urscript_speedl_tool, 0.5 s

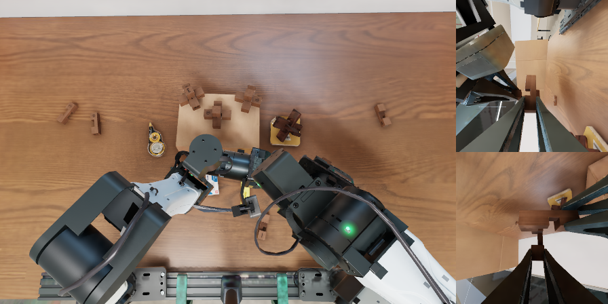R 175 496 96, 36 76 55, -83 0 56, 17. L 123 536 85, 98 1 -19, -1 100 -1, 17. Camera 705, -1 97 25, 100 1 0

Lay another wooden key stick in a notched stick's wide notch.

speedl(in_tool([-0.001, -0.001, -0.001, -0.01, 0.00, 0.00]), a=5) # right
rq_move(255) # right
speedl(in_tool([0.000, 0.000, 0.000, 0.00, 0.00, 0.00]), a=5) # left
rq_move(255) # left
